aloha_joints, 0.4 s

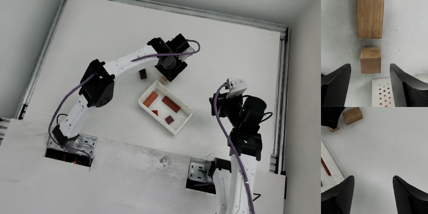R joints -3 44 37 -24 -26 -14, 265 -243 203, 77 42 -48, 47 -88 -2, 52. L joints -42 139 123 -56 -1 -7, 380 -34 51, 23 -18 -96, -57 -82 2, 51. Camera -31 -84 998, 26 5 -96, 21 -98 0
[-0.726, 2.422, 2.138, -0.982, -0.024, -0.118, 0.59, -0.055, 0.762, 0.647, -0.419, -0.460, -0.240, 0.60]

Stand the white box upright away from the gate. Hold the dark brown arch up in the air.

[-0.722, 2.403, 2.292, -1.160, -0.044, -0.176, 0.59, 0.219, 0.925, 0.705, -0.303, -0.445, -0.231, 0.41]
